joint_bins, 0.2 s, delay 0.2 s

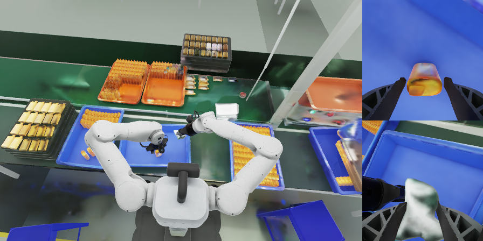R joints 12 -46 -17 -106 145 40 -22, 418 28 205, 12 61 -78, 47 -73 -49, 41. L joints 153 52 -128 -111 -13 3 -51, 357 160 66, 1 -1 -100, -57 82 -1, 57. Camera -189 10 1273, 55 1 -83, 5 -100 2

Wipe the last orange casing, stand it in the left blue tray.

128 128 128 128 128 128 128 0 128 129 128 128 128 129 128 47
